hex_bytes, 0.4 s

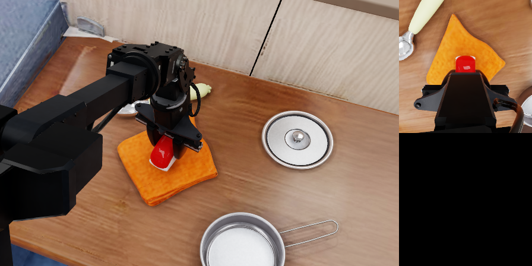R -42 574 390, -1 100 0, 85 1 -53, 30. Camera 614, 0 81 58, 100 0 0

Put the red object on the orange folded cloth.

8157E8859800800800FFF
